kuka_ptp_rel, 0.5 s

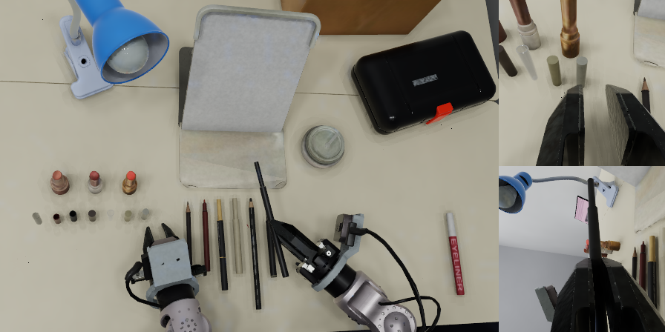R joints -10 -17 2 0 92 41 10, 299 -25 87, 65 76 -1, 16 -14 -98, 8. L joints -7 22 -26 -27 -39 28 54, 295 141 40, 88 21 -44, 25 -97 3, 18. Camera 142 206 874, 29 -23 -93, -2 -97 23

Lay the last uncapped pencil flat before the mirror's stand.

R: GRIP(0.0)
L: PTP_REL {A1 -7.09, A2 -11.48, A3 7.96, A4 0.75, A5 -21.20, A6 -1.94, A7 -8.56}
L: GRIP(23.5)
